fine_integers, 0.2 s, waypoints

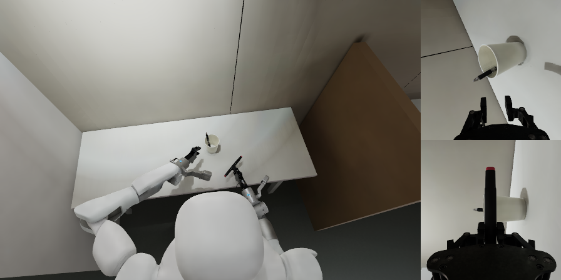R 489 -136 92, 93 36 1, 0 1 -100, 15. L 564 58 182, 69 -47 -55, -45 32 -83, 28. Camera 47 24 1247, 48 -3 -88, -8 -100 0
48913,-13561,9225,-13530,9326,-9326,1484,56420,5796,18250,-11255,21545,-11466,2777

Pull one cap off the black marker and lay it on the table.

48815,-10919,9155,-13603,9266,-9301,0,53700,6229,17859,-15589,20289,-12189,2808
